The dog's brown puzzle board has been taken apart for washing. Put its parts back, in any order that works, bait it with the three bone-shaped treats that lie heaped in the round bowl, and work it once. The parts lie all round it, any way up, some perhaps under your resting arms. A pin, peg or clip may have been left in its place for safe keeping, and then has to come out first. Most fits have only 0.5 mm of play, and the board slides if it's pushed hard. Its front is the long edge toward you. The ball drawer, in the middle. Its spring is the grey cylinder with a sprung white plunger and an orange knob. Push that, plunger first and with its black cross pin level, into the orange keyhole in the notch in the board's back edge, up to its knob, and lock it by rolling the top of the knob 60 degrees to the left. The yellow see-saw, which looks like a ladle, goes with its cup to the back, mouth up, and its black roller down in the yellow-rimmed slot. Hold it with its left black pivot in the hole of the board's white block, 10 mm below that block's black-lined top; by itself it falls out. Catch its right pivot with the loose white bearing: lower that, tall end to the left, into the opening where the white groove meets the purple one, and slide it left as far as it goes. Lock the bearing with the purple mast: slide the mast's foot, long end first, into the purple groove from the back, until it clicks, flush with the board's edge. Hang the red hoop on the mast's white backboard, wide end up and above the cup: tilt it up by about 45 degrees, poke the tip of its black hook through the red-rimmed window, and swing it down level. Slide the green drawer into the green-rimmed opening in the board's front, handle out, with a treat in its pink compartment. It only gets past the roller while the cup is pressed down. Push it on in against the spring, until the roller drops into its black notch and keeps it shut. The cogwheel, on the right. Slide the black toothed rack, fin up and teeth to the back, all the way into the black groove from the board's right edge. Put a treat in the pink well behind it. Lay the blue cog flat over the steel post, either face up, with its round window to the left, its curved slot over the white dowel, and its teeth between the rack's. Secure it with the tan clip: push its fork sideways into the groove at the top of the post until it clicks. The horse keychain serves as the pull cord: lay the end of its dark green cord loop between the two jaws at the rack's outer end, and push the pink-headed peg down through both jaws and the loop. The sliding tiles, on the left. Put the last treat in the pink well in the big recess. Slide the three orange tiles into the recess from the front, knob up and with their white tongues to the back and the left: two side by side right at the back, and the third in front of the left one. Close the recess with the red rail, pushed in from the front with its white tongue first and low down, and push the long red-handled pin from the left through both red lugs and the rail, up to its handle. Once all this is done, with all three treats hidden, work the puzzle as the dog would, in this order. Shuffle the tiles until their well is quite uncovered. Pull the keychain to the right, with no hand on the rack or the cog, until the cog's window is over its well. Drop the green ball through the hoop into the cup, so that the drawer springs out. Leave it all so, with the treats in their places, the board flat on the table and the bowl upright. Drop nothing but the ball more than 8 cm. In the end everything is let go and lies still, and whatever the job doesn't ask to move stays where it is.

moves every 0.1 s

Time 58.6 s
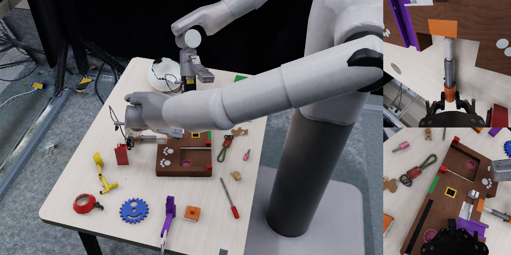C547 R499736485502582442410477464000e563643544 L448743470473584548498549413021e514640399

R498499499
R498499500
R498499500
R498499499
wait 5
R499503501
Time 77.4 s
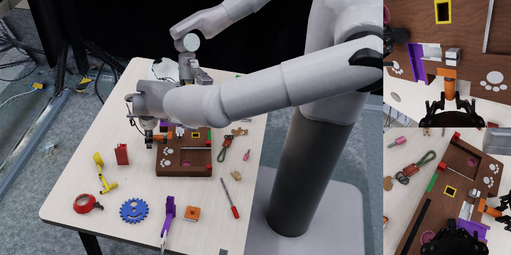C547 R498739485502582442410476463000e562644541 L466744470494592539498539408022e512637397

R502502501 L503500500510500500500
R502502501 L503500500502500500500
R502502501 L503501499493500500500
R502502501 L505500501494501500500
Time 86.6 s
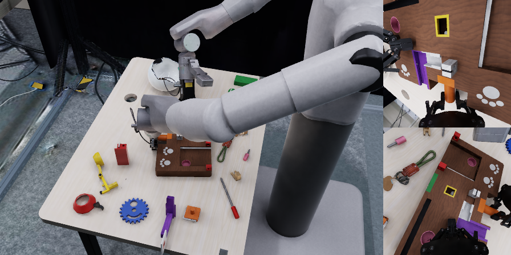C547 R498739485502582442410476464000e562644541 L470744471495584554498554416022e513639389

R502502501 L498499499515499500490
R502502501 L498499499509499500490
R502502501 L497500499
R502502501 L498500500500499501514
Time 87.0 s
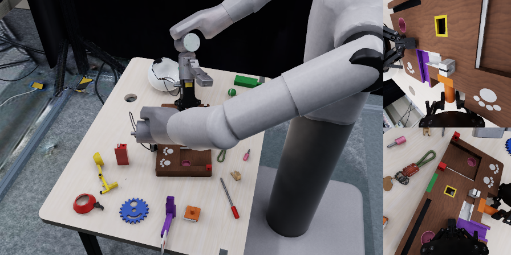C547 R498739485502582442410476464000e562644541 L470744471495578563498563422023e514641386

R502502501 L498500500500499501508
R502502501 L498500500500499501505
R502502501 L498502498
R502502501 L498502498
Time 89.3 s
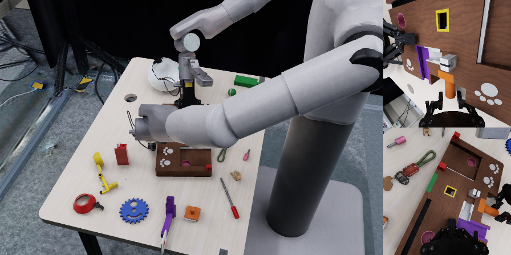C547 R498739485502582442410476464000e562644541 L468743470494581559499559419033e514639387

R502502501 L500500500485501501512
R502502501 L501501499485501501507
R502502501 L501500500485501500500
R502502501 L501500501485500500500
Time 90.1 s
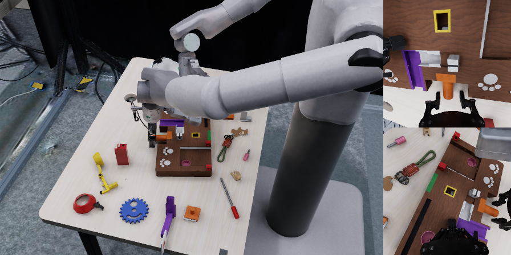C547 R498739485502582442410476464000e562644541 L469744469494598520498520402042e513636403

R502502501 L503501504492500500500
R502502501 L501500504497500500472
R502502501 L501501500499500500472
R502502501 L501501500500500500481
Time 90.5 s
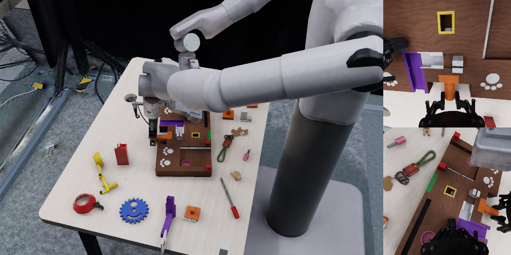C547 R498739485502582442410476464000e562644541 L469744470494599515499515401022e514636408

R502502501 L501500500500500500493
R502502501 L501500501500500500493
R502502501 L501501501500500500493
R502502501
R502502501
R502502501
R502502501
R502502501
R502502501
R502502501
R502502501
R502502501
R502502501
R502502501
R502502501
R502502501
R502502501 L501500500506501500490
R502502501 L501500500512501500490
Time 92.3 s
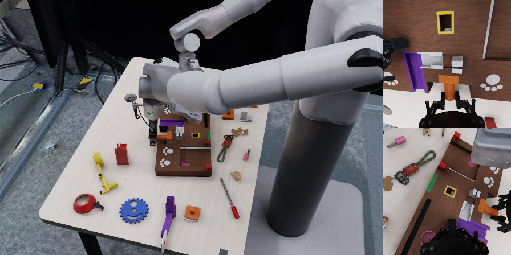C547 R498739485502582442410476464000e562644541 L469744470493598520498520402022e513636405

R502502501 L501500500515500499490
R502502501 L502500500515500499490
R502502501 L502500500515500500504
R502502500 L502500499515499500500
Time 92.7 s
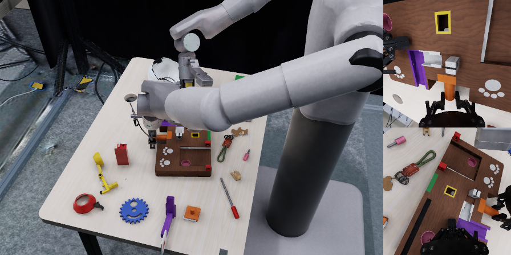C547 R498739485502582442410476464000e562644541 L469744471493591541498541409022e512637394

R502502500 L502500499515499499490
R502502501 L502500500514500499490
R502502501 L502500500514500499490
R502502501 L502500500515500499504
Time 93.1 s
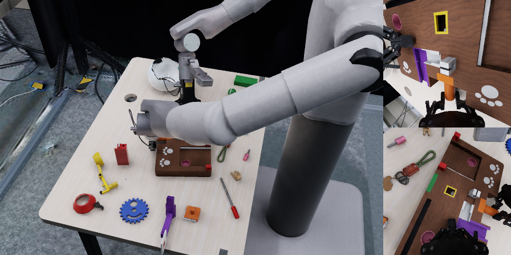C547 R498739485502582442410476464000e562644541 L469744471493582556498556417022e514639388

R502502500 L501500500509500499490
R502502500 L501500499502500499493
R502502501 L501500500500500500508
R502502501 L501500500500500500507
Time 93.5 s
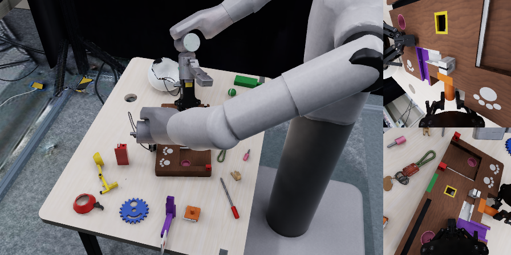C547 R498739485502582442410476464000e562644541 L469743471494577563499563422024e514641386

R502502501 L502500500500500500506
R502502500 L502502498
R502502500 L502502498
R502502501 L502502498
R502502501 L502502498
R502502501 L502502498
R502502500 L502502498
R502502500 L502502498
R502502501 L502502498
R502502501 L502502498
R502502501 L502502498
R502502500 L502502498
R502502500 L502502498
R502502501 L502502498
R502502501 L502502498
R502502501 L502502498
R502502500 L502502498
R502497500 L500501497
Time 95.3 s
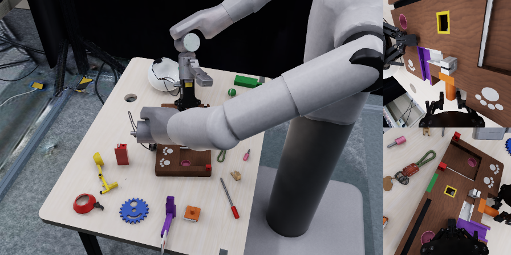C547 R498739485502582442410477464000e562644541 L469743471493577563499564423027e514640385

R502493500 L497500495
R501480507501501500514 L498492489
R498468514502502500506 L499483484
R494471526505504500509 L499476483500497499500
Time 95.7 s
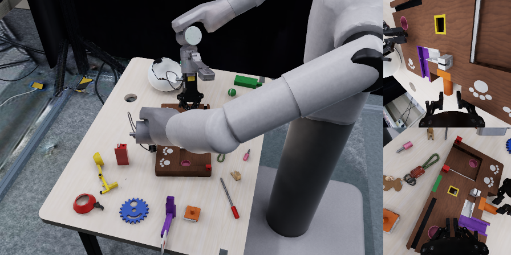C547 R500733488503584445409480464007e564641547 L469740467494578563500563422029e514638381

R494481534507506501500 L501474485501494497500
R496487538508507500505 L502474485502493497500
R497490525505504500500 L500483491502496498500
R496491524505504501509 L501488492502494497500
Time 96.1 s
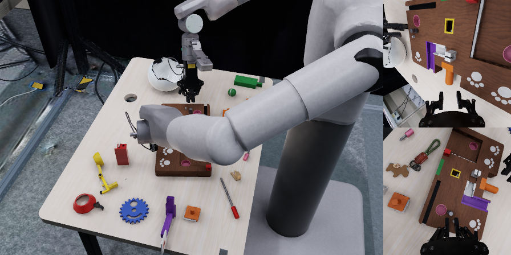C547 R500729500500588453406484470012e568636553 L470733462492577564509564424029e514633371

R497491530507505500509 L503488490502491496500
R497490539509506500506 L504487486502489495500
R496492524505504501500 L503492492501493497500
R497494523505504500509 L503494492501494497500
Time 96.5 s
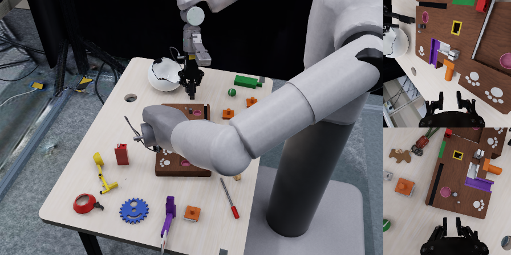C547 R501728511499593462404488475020e570633557 L472729458488576564521565427029e516632364

R498495530507505499509 L504494490502491496500
R497494539509507500507 L504494486502489495500
R497495524506504501500 L504496491502494497500
R498497523505504500506 L503496492502493497500e508502487
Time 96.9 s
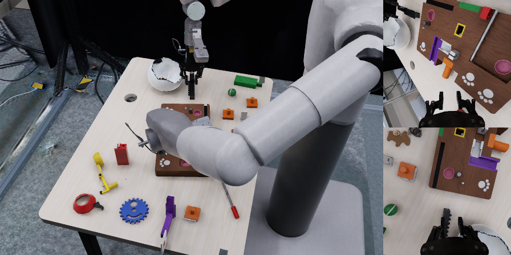C547 R501727522498596471402492480028e572631559 L473728455485575564532565431029e518631359

R498499530507505499505 L504494489502490496500
R497500540509507500500 L506494487502489494500
R496498524505504500500 L503495492501494497500
R497499524505504500500 L503494492502494497500
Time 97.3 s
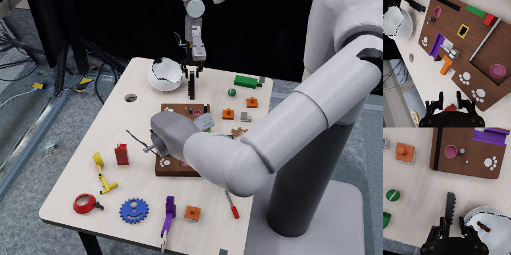C547 R502729534498598481401496487032e573629560 L475726451481575564545564438029e522631354

R497501530507505500500 L504492489502491496500
R498502538509506500500 L504492486502489495500
R497500524506504500500 L503494492502493497500
R497502523505504500500 L503494492502493497500
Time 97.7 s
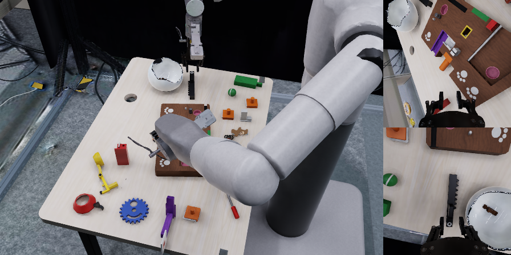C547 R502730546499600491400498493032e573629561 L476724446477574563556563446029e525630349

R497506529507505500500 L504493490502491496500
R498509535508507500500 L505491487502489495500
R497505519504504500500 L503494492502493497500
R497501505 L504492490502491496500
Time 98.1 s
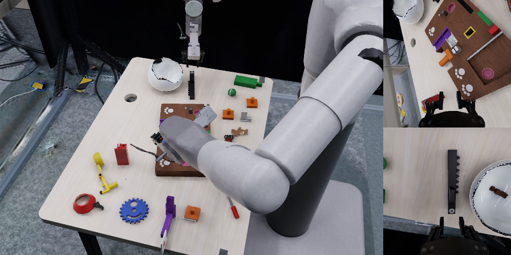C547 R502733556499600500400499499032e572629560 L478722442474574561566560455029e528629344

R497499498 L506490485503486494500
R497498498 L507489481504484493500
R497498499 L508490480504484492500
R497498499 L508490480503483492500
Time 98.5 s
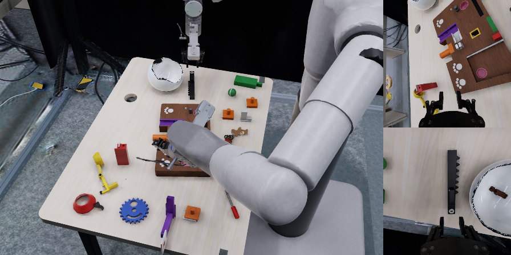C547 R502733556499600500400499499032e572629560 L481719435468575558581554475029e534626338

R497498498 L508490480503483493500
R497498498 L508490481504484493500e519495485
R497498498 L508491481504484493500e519495486
R497498498 L508492481504483493500
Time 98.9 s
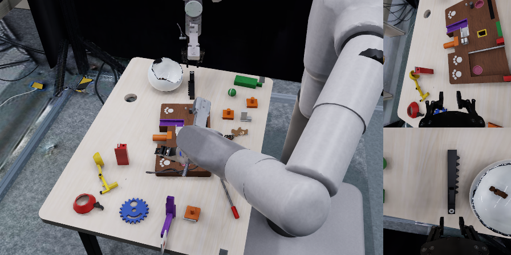C547 R502733556499600500400499499032e572629560 L483716428463576554588546496029e540624333

R497498498 L509493480503484492500
R497498498e496494501 L508493480503484492500
R498498498e496494501 L507493481504483493500
R497497501 L508494481504483493500
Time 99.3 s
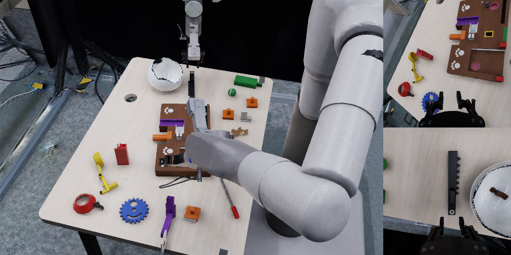C547 R502734556499600499400499499032e571628560 L487714419459578547591534523029e545620329

R497497500 L508495480503484493500
R498498500 L507494480503484493500
R498498500 L507494481503484493500
R498498500 L507495481503484493500
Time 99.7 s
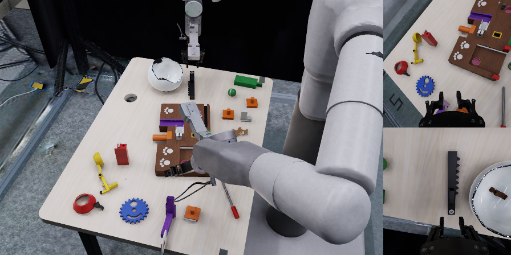C547 R502733556499600499400499499032e571628560 L491713411457581540586522546029e550616326

R498498500 L507496481503483493500
R498499500 L507496480504483493500
L508496481504484493500
L503496488502491496500
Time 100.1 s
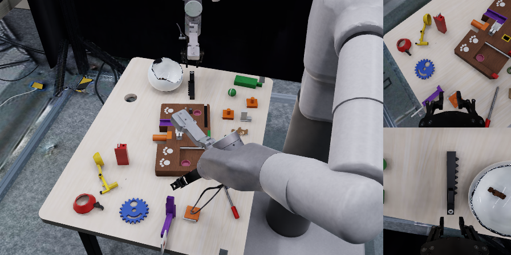C547 R502733556499600499400499499032e571628560 L494713403458584534575512565029e554612324

L502496490502492497500
L503497489502490496500
L503497488502490496500
L502497494501494498500
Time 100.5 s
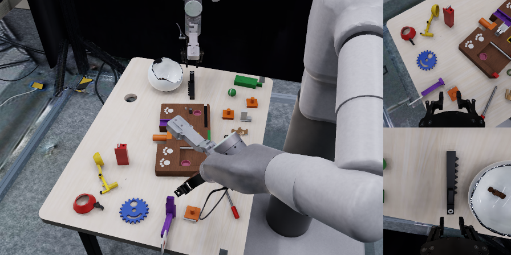C547 R502733556499600499400499499032e571628560 L496712399458586531567506574029e556610323

L500497495501495499500
L501497496502495498500
L501497494502495498500
Re497495500 L500497495501495499500
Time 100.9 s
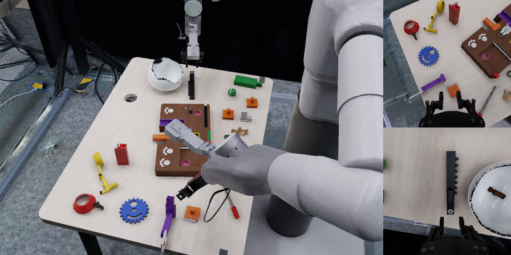C547 R502733556499600499400499499032e571628560 L497712397459586529562503579029e557608323

Re497495501 L500497496501496499500
R500499502 L501497497501496499500
L500497496501496499500
L500498497501497499500
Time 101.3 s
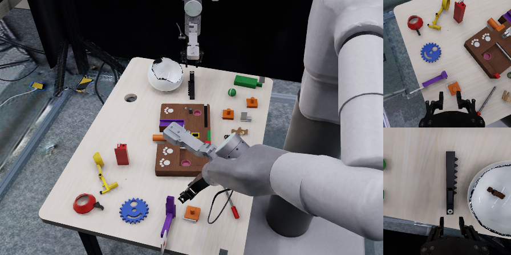C547 R501733556499600499400499499032e570626560 L498712395460587528558501582029e558607323

L499498499
L498498500
L498498500
L498498501
L498498501
L498498501
L498498501
L498498501
L498498501
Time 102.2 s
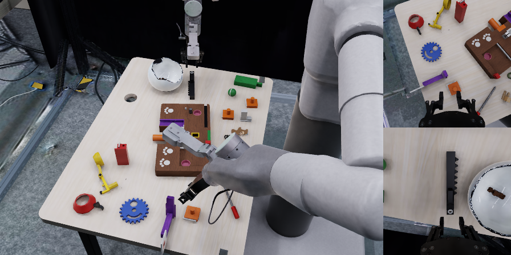C547 R502733556499600499400499499032e570626560 L497712395460587527557500582029e558607322

L499498500
hold
hold
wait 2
R500509500
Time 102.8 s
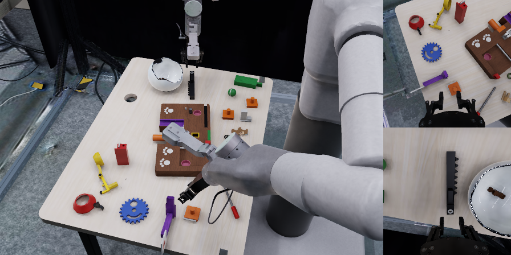C547 R502733556499600499400499499032e571626560 L497711395459587528557500582029e558607322

R500516500
R502520498
R502517498
R502510498
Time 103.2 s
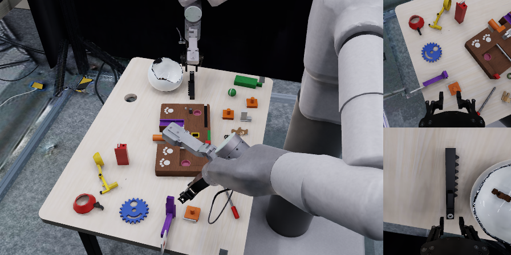C547 R501739557498600499400498499032e569629558 L497711395459587528557500582029e558607322

R502508498
R501508498
R501509498
R501508498
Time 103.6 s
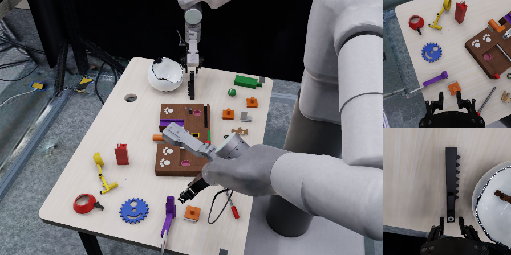C547 R501741557498600499400498500032e568631557 L497711395459587528557500582029e558607322

R501508498
R501506498
R501505498
R501506498
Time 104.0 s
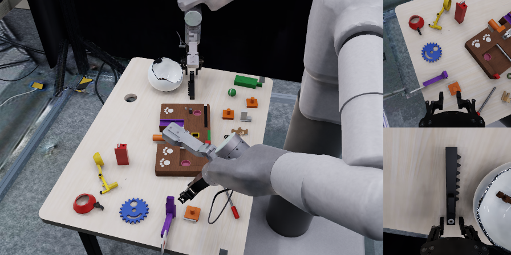C547 R501743557498600499400498500032e568632556 L497711395459587528557500582029e558607322

R501506498
R501504498500499499468
R501502498500499500468
R501502498500500500479
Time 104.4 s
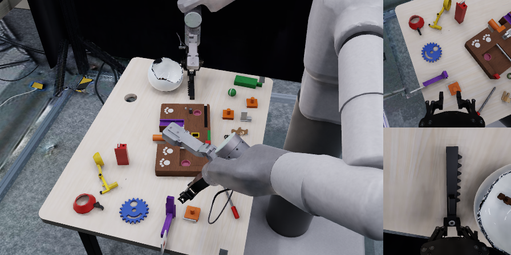C547 R501744556498600499400498499018e567632555 L497711395459587528557500582029e558607322

R501501499500500500484
R502501500500500499484
R502501500500500499484
hold
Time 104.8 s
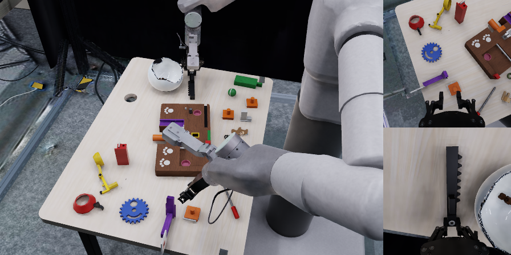C547 R502744556499600499400499499018e567632555 L497711395459587528557500582029e558607323

hold
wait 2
R500495499 L504502515501501499500
R500489499 L508503529502502498500
R499483501 L511504539504503496500
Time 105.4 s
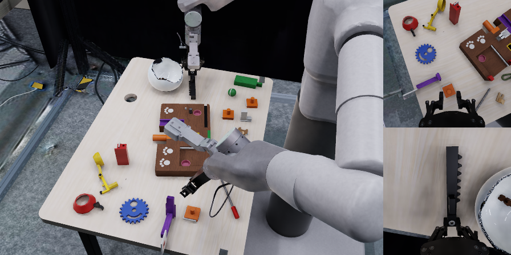C547 R502742555500600499400500499018e568631556 L499712402462587530558498582029e555610324

R498487503 L507502526503502497500
R505489496 L506504525502502498500
R513490488501501501490 L508507530502503498500
R518489485500501500490 L510509537503503497500
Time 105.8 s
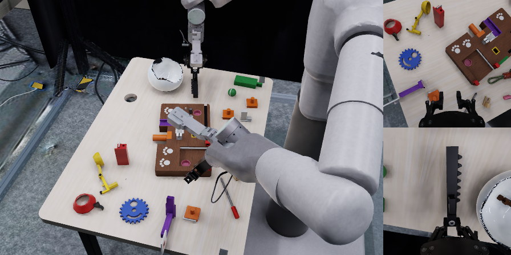C547 R506738552500600500400500500018e572629560 L502713413465587534560493579029e550617326

R512492491 L507507523501502497500
R513499490500501500490 L508510523501502497500
R517503485 L508513527502502497500
R523507480500501499490 L511516534503503496500
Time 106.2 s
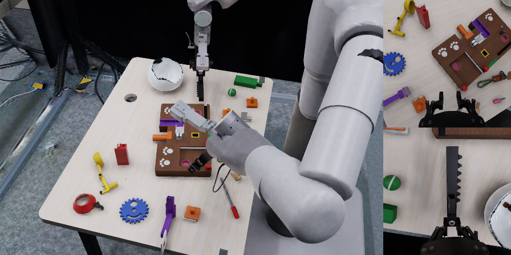C547 R511738546499600500400500501018e575628562 L505717424470587538562488577029e544625331

R517505488 L508512522501502497500e494521511
R508502496 L508513521501501498500e495523511
L508517525502501498500
L510520530503502497500
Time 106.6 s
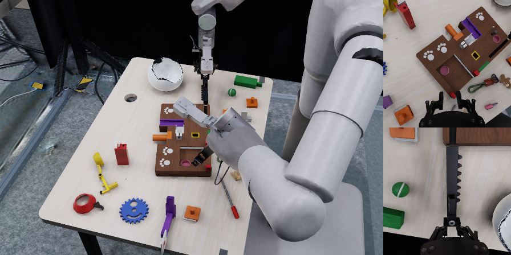C547 R514739544500600500400500501018e577628563 L508723434473587541564484576029e541633336

L507515520501502497500
L506513516501502498500
L505512515
L506512515501501498500
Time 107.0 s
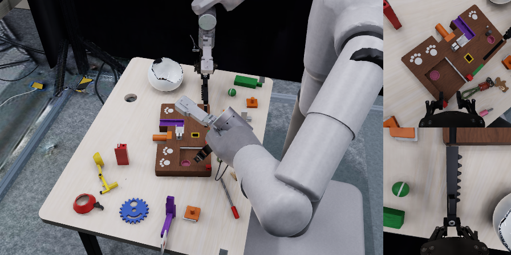C547 R514739544500600500400500501018e577628563 L510727441476587543565481574029e538639341

L505511512
L504509509
L504507507500501499500
L503506505
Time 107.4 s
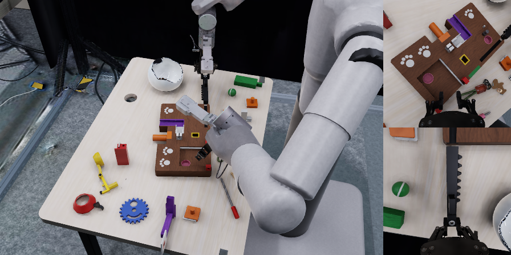C547 R514739544500600500400500501018e577628563 L511730445478587544565480573029e537642344

L502506504
L503505504
L503505503500500499500
L502505503
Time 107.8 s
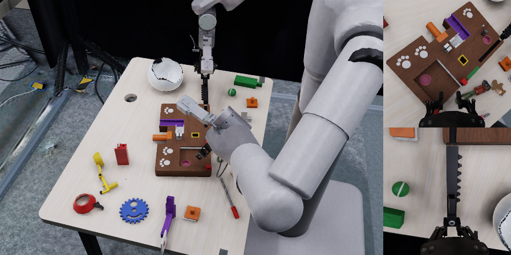C547 R514739544500600500400500501018e577628563 L511731447478587544565479573029e537643345

L502505503
L502503502
L502502500
L501502499
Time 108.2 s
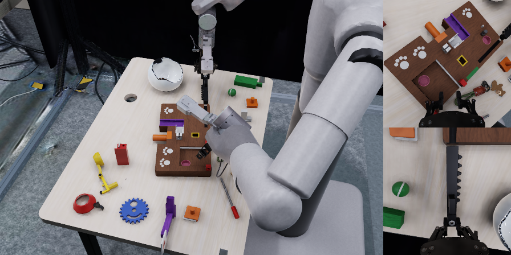C547 R514739544500600500400500501018e577628563 L511731448478587544565479573029e537644346

L501502499
L501502499
L501502499
L501502499
L502502500
L501501500
hold
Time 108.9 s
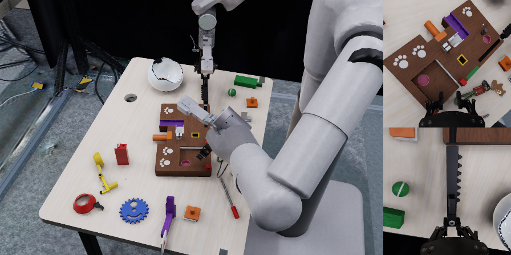C547 R514739544500600500400500501018e577628563 L512732447479587544565479573029e537644346

hold
hold
L492500513502505501480
L484500525504509502480
L482498526504508503486
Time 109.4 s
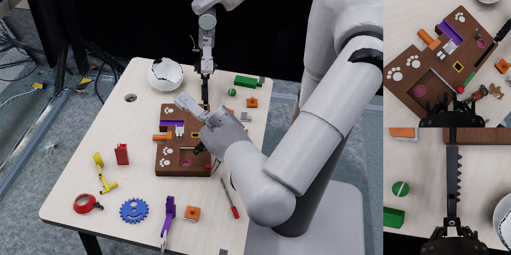C547 R514739544500600500400500501018e577628563 L509732453481585549571477567008e534645349

L485503521503507503490
L489507518503506502494
L490508515502505501500
L492507512502504501500
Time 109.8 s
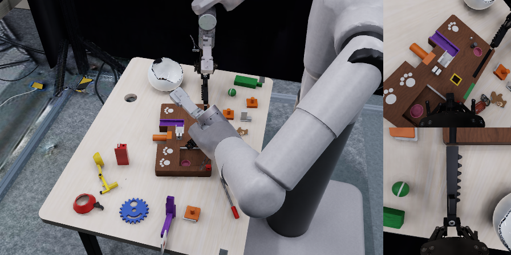C547 R514739544500600500400500501018e577628563 L504734460483583554577477560000e531647355

L493505510502503501500
L496506505
L498506503
L499506502
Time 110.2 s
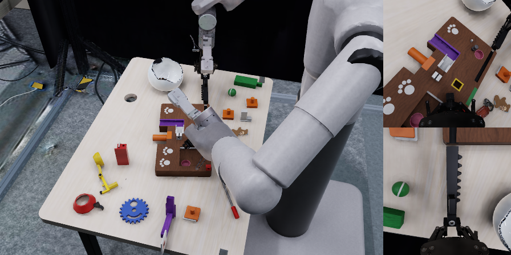C547 R514739544500600500400500501018e577628563 L503737462484582555578476558000e530648357

L501504502
L501503501
L501502500
L501502500
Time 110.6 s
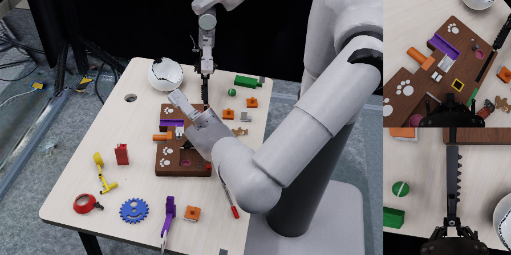C547 R514739544500600500400500501018e577628563 L503738462484582555578476558000e530649357

L501503500
L501504500
L501504500
L501504501
